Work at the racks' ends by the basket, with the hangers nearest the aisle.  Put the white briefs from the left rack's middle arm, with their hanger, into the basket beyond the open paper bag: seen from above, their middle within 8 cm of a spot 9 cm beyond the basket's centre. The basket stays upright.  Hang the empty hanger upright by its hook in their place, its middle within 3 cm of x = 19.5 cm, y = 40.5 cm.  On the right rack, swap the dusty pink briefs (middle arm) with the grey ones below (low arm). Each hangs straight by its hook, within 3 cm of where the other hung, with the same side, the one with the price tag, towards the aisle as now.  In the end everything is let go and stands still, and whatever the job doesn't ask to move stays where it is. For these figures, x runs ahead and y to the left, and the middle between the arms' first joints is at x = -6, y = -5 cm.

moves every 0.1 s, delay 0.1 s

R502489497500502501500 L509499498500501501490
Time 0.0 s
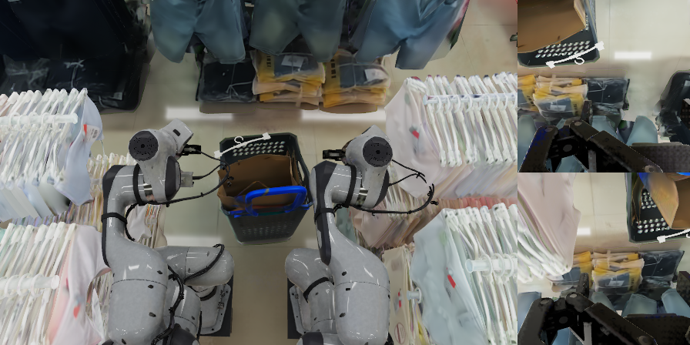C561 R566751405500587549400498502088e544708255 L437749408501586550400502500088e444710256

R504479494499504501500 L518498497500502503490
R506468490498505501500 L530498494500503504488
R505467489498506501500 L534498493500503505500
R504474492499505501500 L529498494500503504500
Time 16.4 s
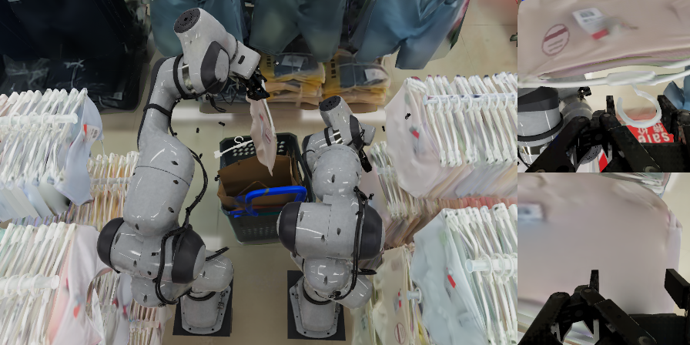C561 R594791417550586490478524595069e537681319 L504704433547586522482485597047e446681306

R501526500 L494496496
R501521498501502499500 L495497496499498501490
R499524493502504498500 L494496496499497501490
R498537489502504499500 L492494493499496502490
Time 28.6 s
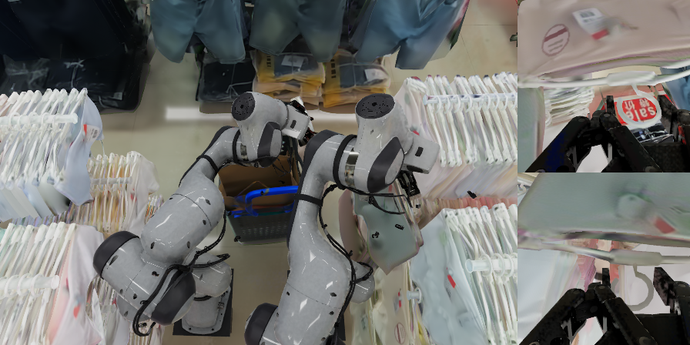C561 R595707355548588496483514598048e519707265 L543733417558574535475474593047e444684294

R502492498 L508520494500504498490
R501493498 L508518495499503498490
R500493497499500500490 L510523492499505498490
R500489496 L515535489498507498490
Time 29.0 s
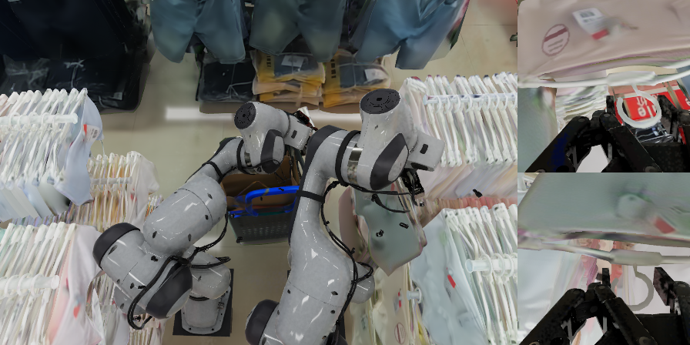C561 R595703353548588495483514598048e519705266 L548745413562573529483477596047e442683298

R501493498 L509523495500504498490
R500493499499501499490 L510519495499504499490
R500493498 L513523492499506499490
R499489497498501499490 L517533491498507499490
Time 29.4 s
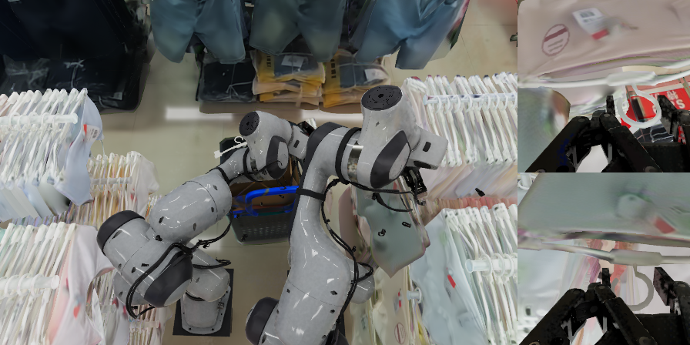C561 R595700352548587494484515598048e519704267 L552753411565573524489478597047e443682303

R499493498 L510522497499504498490
R500494498 L511518495499504499490
R499494497 L514522493499505500490
R499491496499500499490 L519533492498506501490
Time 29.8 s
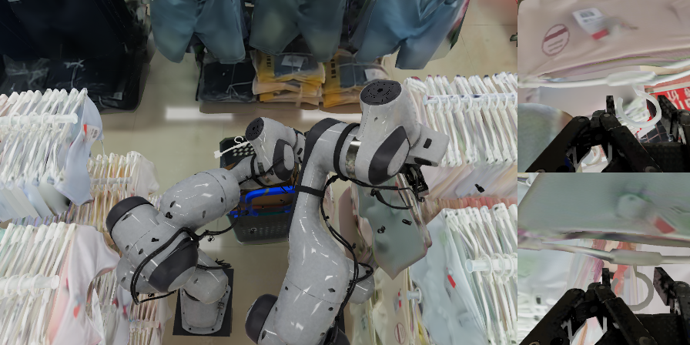C561 R595697351549587492485517597048e519703268 L557764408567573517496481598047e446681310

R499494498 L513521497499503500490
R500494498 L513517497499503500490
R501493497499501500490 L515521495499504502490
R500491495 L520532494498505503490
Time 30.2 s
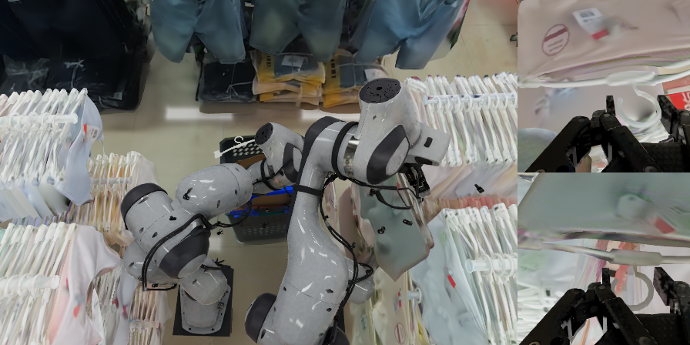C561 R594694349549587492485518597048e519703269 L564774405566574511502483598047e452680318

R500495498499500499490 L514521499499503502490
R501495498 L514517497499502502490
R501494497498500499490 L516521494499503503490
R501492495 L522531492498503505490
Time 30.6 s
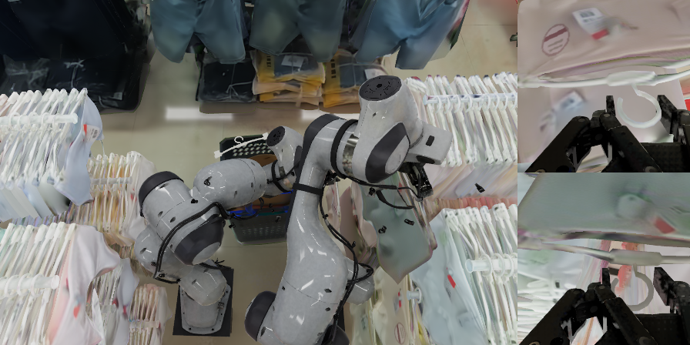C561 R595691348550586490486519597048e519702270 L571785403563577505509486599047e460681325

R501494497 L515521498499502503490
R501494498499500499490 L512518496499501504490
R502494497 L513521492499502506490
R502492496499500498490 L520531490499502508490
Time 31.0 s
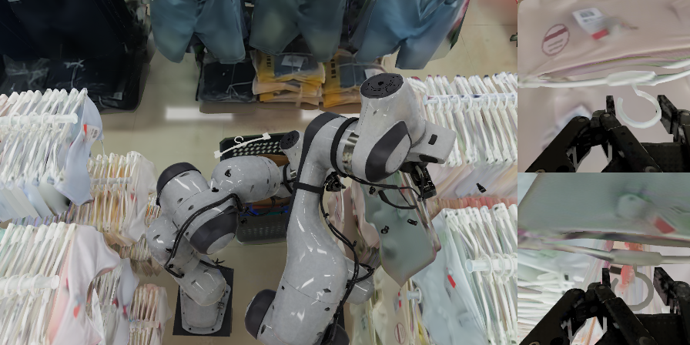C561 R595689346551585489486521597048e519702270 L577795400558582501514489598047e468683332

R501495497 L515520497500501505490
R501496498 L510518494500500504490
R500495497499500499490 L509522489500500506490
R500493496498499499490 L515532485501500508490
